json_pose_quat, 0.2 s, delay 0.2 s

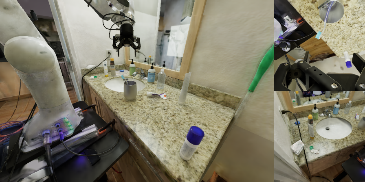R 350 -92 267, -36 -37 -85, 72 -70 0, 88. Camera -17 -508 327, 66 61 -44, 68 -73 2
{"arm": {"position": [0.350, -0.092, 0.267], "rotation": [0.104, 0.886, 0.376, -0.249], "gripper": 0.088}}

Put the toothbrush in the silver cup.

{"arm": {"position": [0.348, -0.091, 0.269], "rotation": [0.104, 0.888, 0.372, -0.248]}}
